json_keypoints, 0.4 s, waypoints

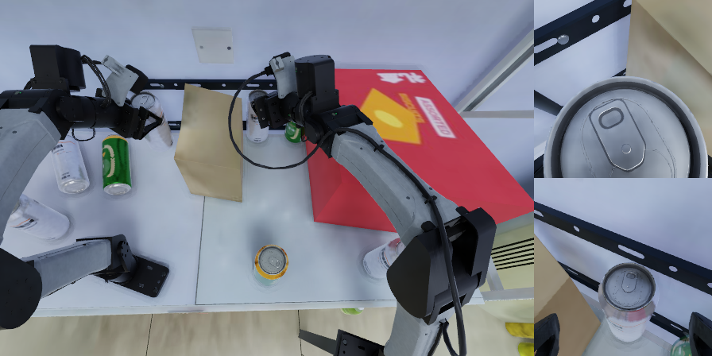R 444 110 213, 53 66 -54, 77 -63 -2, 85. L 313 367 192, 68 -19 -71, -24 -97 3, 67. Camera 7 0 693, 44 9 -89, 32 -95 6
{"right": {"points": [381.3, 31.0, 277.4, 403.9, 143.3, 214.0, 484.8, 77.1, 211.8]}, "left": {"points": [231.4, 389.3, 276.9, 302.8, 324.8, 193.2, 323.5, 409.0, 190.8]}}

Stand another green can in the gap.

{"right": {"points": [380.8, 28.1, 255.3, 399.5, 134.8, 181.8, 479.4, 67.3, 178.5]}, "left": {"points": [234.2, 389.0, 299.8, 319.5, 346.0, 223.7, 330.6, 389.8, 224.8]}}
